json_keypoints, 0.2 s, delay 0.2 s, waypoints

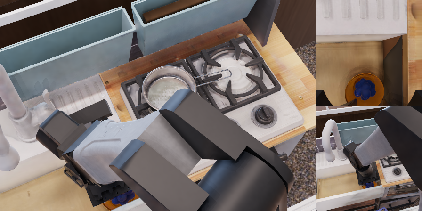R 272 90 -49, 25 -19 -95, -8 -98 18, 47. Camera 35 139 725, 42 -21 -88, -45 -89 0
{"arm": {"points": [241.3, 112.8, 65.0, 274.5, 122.8, -54.7, 268.9, 56.9, -42.9]}}

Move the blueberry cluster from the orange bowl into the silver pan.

{"arm": {"points": [240.1, 113.7, 61.4, 276.0, 126.1, -57.4, 269.0, 59.4, -47.1]}}
